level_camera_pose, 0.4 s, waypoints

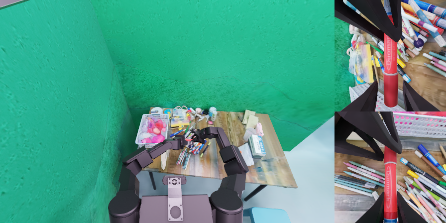R 162 1024 661, -70 71 9, 8 -5 100, 16. L 89 1021 661, 36 69 63, -5 69 -72, 34. Camera 1171, -2 73 69, 100 3 0
R540756415430571509508495600016 L522755415536569563495569428034

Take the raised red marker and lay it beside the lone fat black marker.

R559759409433571521526496597000 L516753414534570563500567425036
